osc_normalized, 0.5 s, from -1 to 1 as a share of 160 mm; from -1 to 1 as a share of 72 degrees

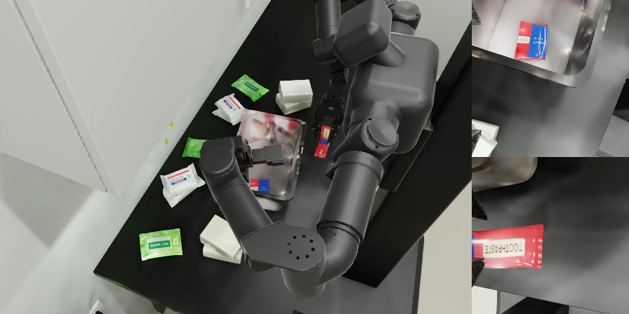R 104 -122 113, -2 26 -97, -100 -7 0, 37. L 257 237 225, -13 -26 -96, -45 87 -18, 96. Camera 59 803 1167, 23 -55 -80, -92 -39 1

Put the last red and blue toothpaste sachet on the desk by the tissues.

[-0.061, -0.078, -0.397, -0.008, -0.018, -0.009, 0.74, 0.000, -0.277, -0.037, 0.086, 0.014, -0.476, -0.62]
